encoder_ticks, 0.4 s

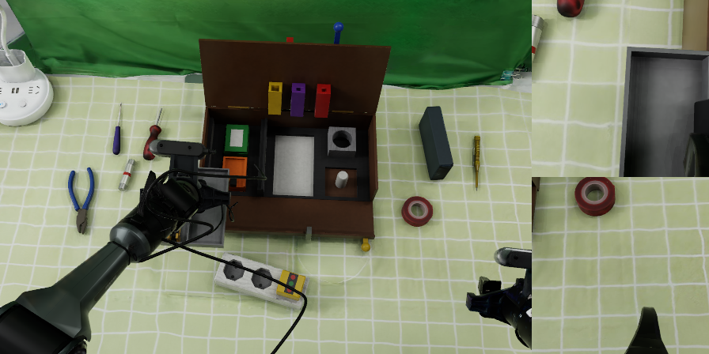R joints -16 55 -37 16 42 -24, 249 -328 176, 57 1 -82, 1 -100 -1, 47. L joints -28 100 -69 22 41 -40, 395 167 107, 45 3 -89, 3 -100 -2, 11. Camera 11 9 1027, 42 3 -91, 7 -100 0
1868,2676,1624,2225,2531,1779,47,1734,3190,1260,2294,2516,1592,11

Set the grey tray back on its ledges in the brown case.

1869,2683,1624,2223,2530,1781,48,1738,3310,1054,2259,2578,1638,0
